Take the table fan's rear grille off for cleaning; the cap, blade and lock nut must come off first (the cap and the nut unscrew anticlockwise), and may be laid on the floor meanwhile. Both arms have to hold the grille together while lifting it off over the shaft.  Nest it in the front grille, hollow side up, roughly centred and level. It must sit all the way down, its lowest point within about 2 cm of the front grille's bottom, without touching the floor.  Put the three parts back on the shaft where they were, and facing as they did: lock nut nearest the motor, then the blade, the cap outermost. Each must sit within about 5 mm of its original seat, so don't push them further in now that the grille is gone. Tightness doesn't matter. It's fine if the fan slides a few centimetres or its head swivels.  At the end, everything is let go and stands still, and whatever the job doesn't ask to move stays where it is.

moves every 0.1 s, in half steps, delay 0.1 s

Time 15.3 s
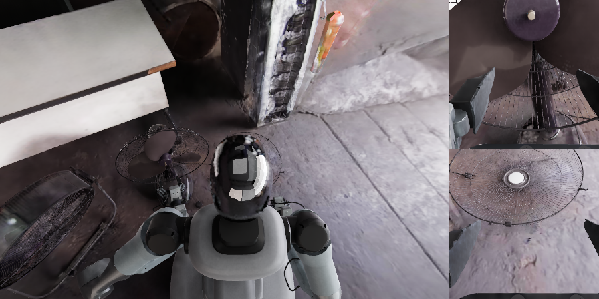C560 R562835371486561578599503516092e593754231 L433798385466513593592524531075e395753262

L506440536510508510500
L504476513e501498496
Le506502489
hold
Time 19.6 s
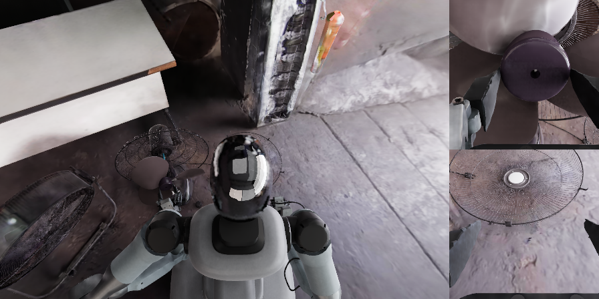C560 R562835371486561578599503516092e593754231 L433797367466519592591482538064e396741248

L478532464482492485490e498466479
L475538459481490480490e496460479
L478528466484492485490
L480530472484494487490
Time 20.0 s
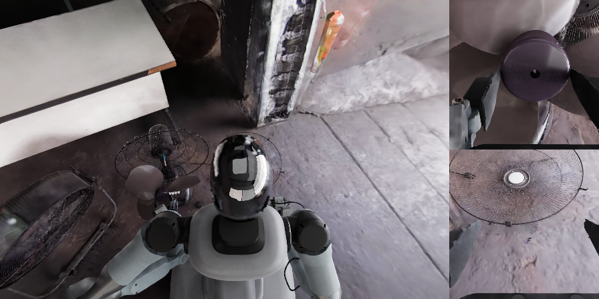C560 R562835371486561578599503516092e593754231 L428806358463535586586478546064e394734246

L475540469481490482490e491466494
L478532474484492485490e504470478
L476532474482492487490
L473544469478490484490
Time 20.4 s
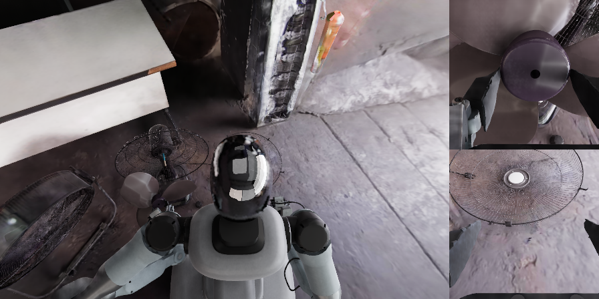C560 R562835371486561578599503516092e593754231 L423813353462549579581476554064e392729245

L479532478484494487490e502474486
L479532480484494485490e515476470
L471546471479490482490
L475534479484492489490
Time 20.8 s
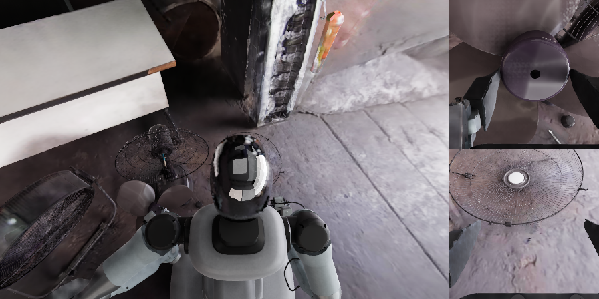C560 R562835371486561578599503516092e593754231 L418823346465565568574475562064e392723244

L477536482484494489490e511490484
L472552473478490484490e514490478
L469540478484490487490
L473540483484492487490
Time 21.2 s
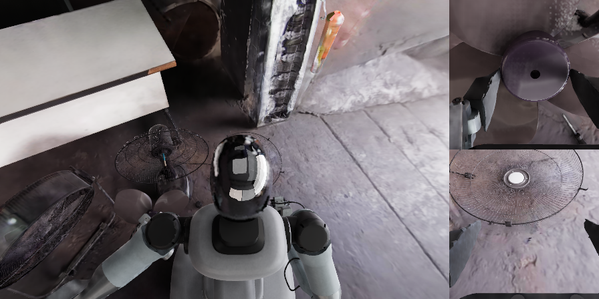C560 R562835371486561578599503516092e593754231 L413833341469578555567477571064e391720243

L474552475478492484490
L473542481484494489490
L472542485484492489490e499508504
L473554479478490484490e499516508
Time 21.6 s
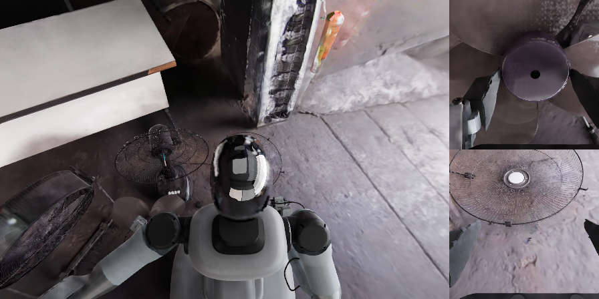C560 R562835371486561578599503516092e593754231 L409843335475588541560481578064e390720245

L472544487484492487490
L472546487484492489490
L474556483478490484490
L474548487482492489490
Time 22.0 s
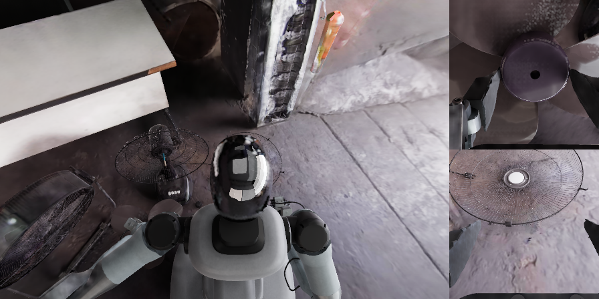C560 R562835371486561578599503516092e593754231 L405853332483594528554485583064e389723248

L472550487484492489490
L479562480478492484490
L476552484482492489490
L477552490483492491490e502542523
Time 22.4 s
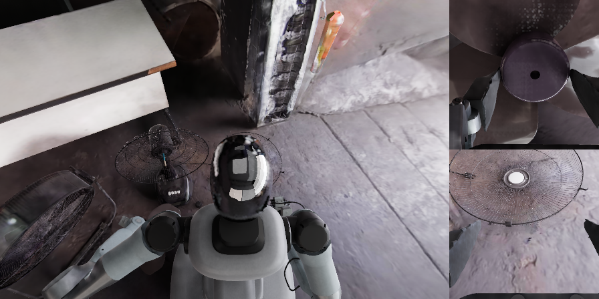C560 R562835371486561578599503516092e593754231 L401863329491599514547492588065e387729253

L484564485482492487490
L480566486482492487490
L484540489489496494490
L491534494
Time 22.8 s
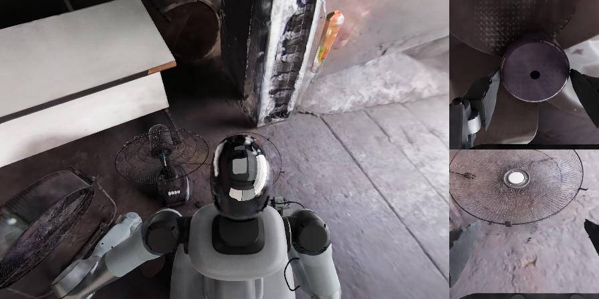C560 R562835371486561578599503516092e593754231 L398875327499600502542498591065e388738258

L499538494
L499538492498498498490
L497530495
L496524497
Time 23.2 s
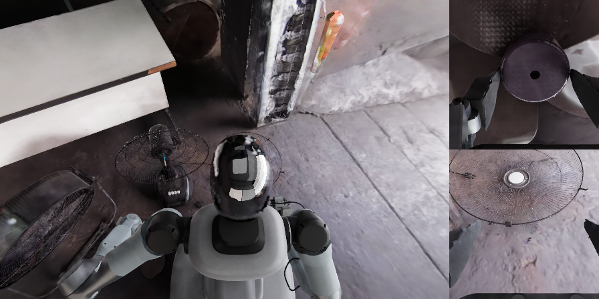C560 R562835371486561578599503516092e593754231 L397881326500600502542498591065e389743260

L498520498
L501516496
L501516496
L501516496498500500490
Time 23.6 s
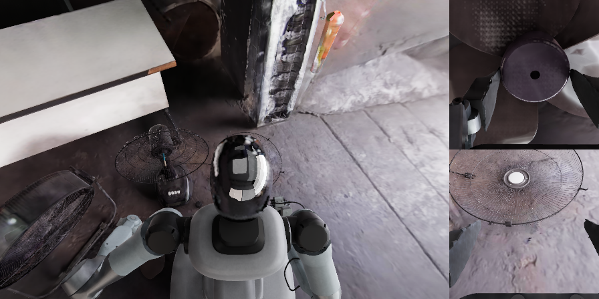C560 R562835371486561578599503516092e593754231 L397885326500600502542499591065e391745260

L500514498
L500510498498500500514
L500506498498500500512
L502502498500500500510
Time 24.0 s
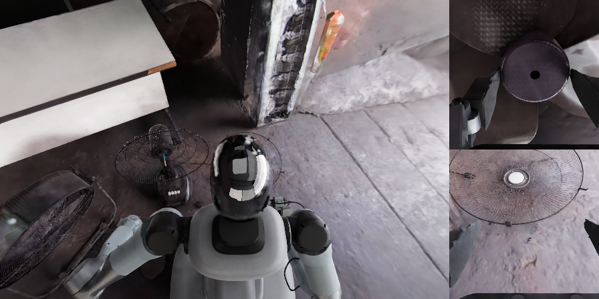C560 R562835371486561578599503516092e593754231 L397887326500600501541499591068e391747261

L503502496
L503502496
hold
hold
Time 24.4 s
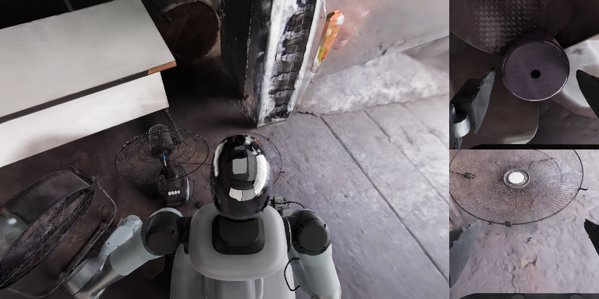C560 R562835371486561578599503516092e593754231 L397887325500600501541499591075e390745260

L502470498
L502440498
L502408511503508507482
L507394516508514514482
L517404519511522520486
